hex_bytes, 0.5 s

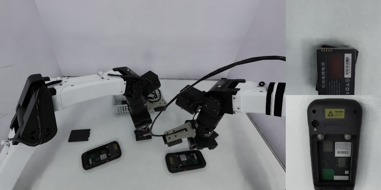R 182 479 276, -8 100 -3, -16 1 99, 0. L 5 499 399, 18 98 10, 33 4 -94, 64. Camera 589, 1 65 76, 100 -2 0

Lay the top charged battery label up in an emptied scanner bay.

800800800800800800FFF7E081B99E7C77217E540B
